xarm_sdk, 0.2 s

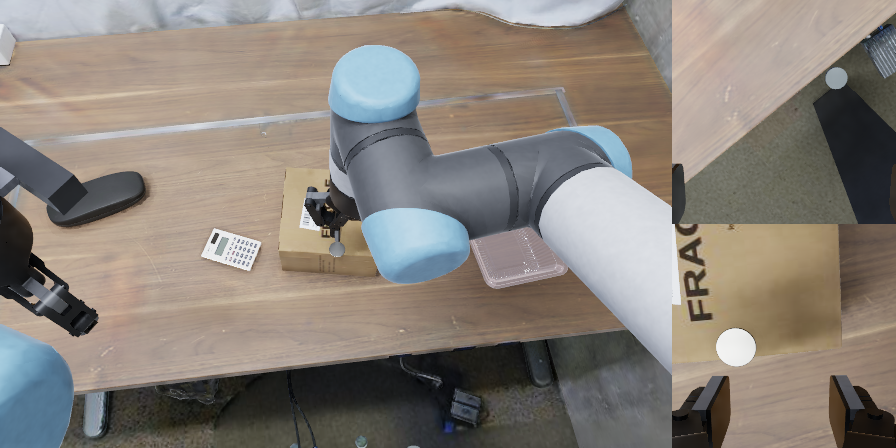R 428 -64 163, 1 0 -100, -27 -96 0, 43. L 326 255 302, -2 0 -100, -65 -76 1, 85. Camera 135 8 772, 45 -7 -89, -12 -99 1
right.set_servo_cartesian([427.8, -64.5, 163.2, -179.7, -0.2, -15.5])
right.set_gripper_position(426)
left.set_servo_cartesian([326.3, 255.3, 302.4, 179.5, 0.8, -40.2])
left.set_gripper_position(849)

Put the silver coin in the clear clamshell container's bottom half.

right.set_servo_cartesian([434.0, -42.6, 128.1, -179.9, 0.2, -11.5])
right.set_gripper_position(358)
left.set_servo_cartesian([326.2, 255.3, 302.2, 179.5, 0.8, -40.2])
